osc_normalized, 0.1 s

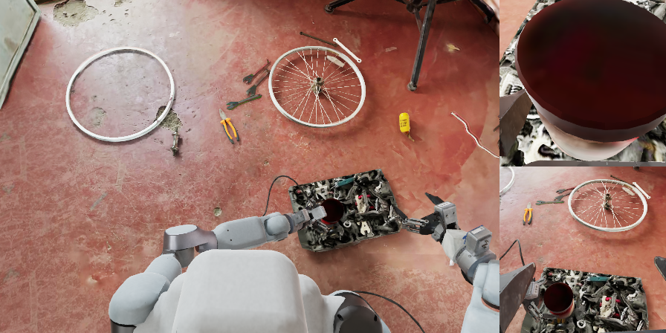R 304 -461 533, 76 29 -58, 37 -93 3, 101. L 355 -336 104, 31 -79 -53, -93 -37 0, 100. Camera 66 -6 1440, 34 0 -94, 2 -100 1

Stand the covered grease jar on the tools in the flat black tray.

[0.000, 0.000, 0.000, 0.000, 0.000, 0.000, -1.00, -0.020, 0.039, 0.031, 0.000, 0.000, 0.000, -1.00]
